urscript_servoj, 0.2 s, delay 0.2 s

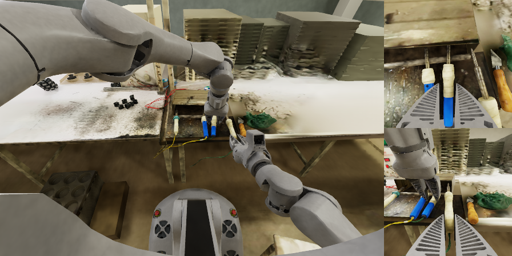R joints -116 -29 -13 -136 27 -27 -27, 256 -169 57, 92 8 -37, 9 -100 0, 21. L joints -9 -5 121 -53 -160 28 48, 385 -92 39, 37 -5 -93, -13 -99 0, 34. Camera -225 23 544, 75 0 -67, -1 -100 0
servoj([-2.0170, -0.5083, -0.2208, -2.3791, 0.4746, -0.4716, -0.4766]) # right
rq_move(211) # right
servoj([-0.1616, -0.0807, 2.1038, -0.9286, -2.8006, 0.4842, 0.8377]) # left
rq_move(182) # left

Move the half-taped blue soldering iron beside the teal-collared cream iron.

rq_move(255) # right
servoj([-0.1012, -0.0858, 2.0569, -0.8855, -2.7362, 0.5015, 0.8449]) # left
rq_move(178) # left
